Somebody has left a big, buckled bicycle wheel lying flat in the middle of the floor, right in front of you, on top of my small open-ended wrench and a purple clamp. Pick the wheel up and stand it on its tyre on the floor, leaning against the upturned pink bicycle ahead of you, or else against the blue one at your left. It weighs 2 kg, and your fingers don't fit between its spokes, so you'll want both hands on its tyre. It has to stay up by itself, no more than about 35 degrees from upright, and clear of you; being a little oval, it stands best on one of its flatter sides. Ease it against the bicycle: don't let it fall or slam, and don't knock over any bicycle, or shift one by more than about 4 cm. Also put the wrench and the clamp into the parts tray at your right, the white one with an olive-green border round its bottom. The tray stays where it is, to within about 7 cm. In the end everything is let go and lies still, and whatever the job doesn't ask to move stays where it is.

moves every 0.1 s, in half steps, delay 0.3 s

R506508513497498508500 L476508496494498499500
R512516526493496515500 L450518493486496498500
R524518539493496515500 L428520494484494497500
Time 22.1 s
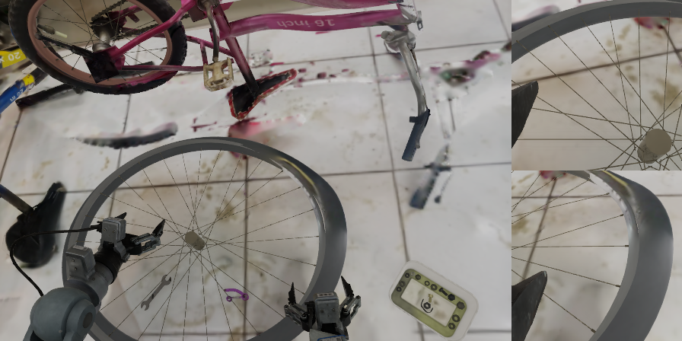C563 R497716285491558581600503509101e519638141 L399712325517557580598502478101e368661176

R524522539491496517500 L426520493484492497500e448488517
R524522539491496519500e541532548 L424524493482492499500e442486518
R520514528494498509500e533518534 L450516497490496500500
R520516528494498509500 L452514498490496498500
R515522531491496519500 L441522490484496497500
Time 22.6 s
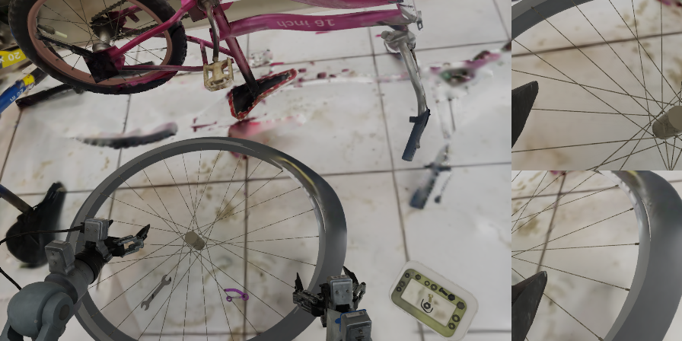C563 R499720292479562576597519512101e524644149 L386717323515567573598496483101e361660178

R527522541491496517500 L422522495482494499500e418466528
R522516528494498509500 L450514497490494498500e419462525
R518516525494498511500e540508539 L448518495489496502500
R515522529491496519500e552506552 L448528485483496495500
R524526539491496517500 L423526489482494499500e410440539
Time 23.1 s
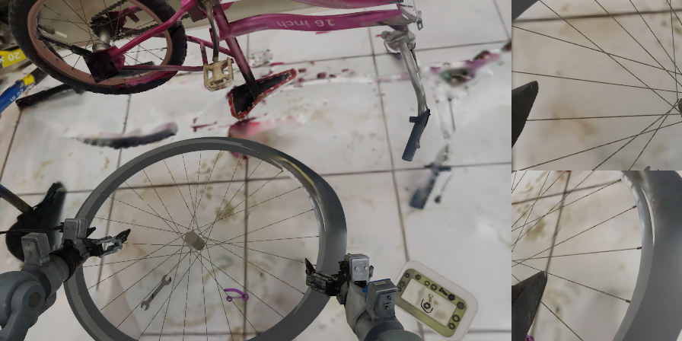C563 R503724299468563571594532513101e532650160 L371721322514575565599492488101e349655183

R516520525494498511500 L446516495487496502500e432452531
R514518523494498511500e537500545 L453520492488498500500
R513522529491496517500e549498559 L445526489485496495500
R522526538491494519500 L422526491482492499500e440444542
R514522523492496511500 L446516495488496500500e447448538
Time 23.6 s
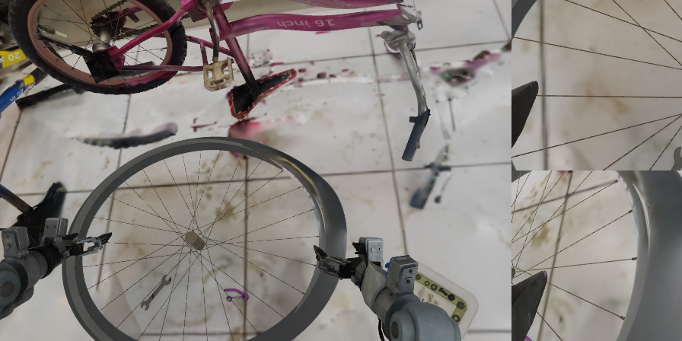C563 R507728306458562566588546513101e540653171 L359726319514582555599488493101e331644190

R518522523492498511500 L450518493488498500500
R513522531491496519500e539492566 L443526488484496497500
R526526539491498519500e547488581 L424524491482492499500e457448549
R523524522492498509500 L446518493488494500500e462448542
R516526523492496513500 L446522497490496500500
